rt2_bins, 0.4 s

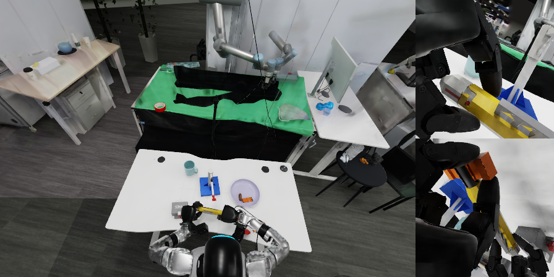R 244 -59 83, 15 -2 -99, 8 100 0, 23, tips -9 70 130, -8 102 129, -48 45 62. L 294 93 88, 53 -48 -70, -77 6 -63, 27, tips 5 -71 131, 6 -103 130, -40 -46 63. Camera -86 56 1163, 66 2 -75, 5 -100 2

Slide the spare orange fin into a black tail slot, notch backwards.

0 129 133 128 128 128 128 254 128 128 128 128 128 128 128 128 128 128 128 128 128 128 128 254 128 128 128 128 128 128 128 128 128
